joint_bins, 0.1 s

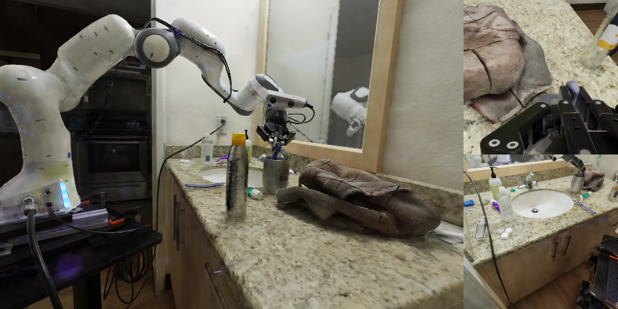R joints -44 49 21 -67 -59 77 -62, 441 -504 149, -71 -41 -57, -59 79 16, 14. Camera -213 -811 219, 80 58 -14, 59 -80 4

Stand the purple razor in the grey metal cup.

128 129 128 127 128 129 129 0
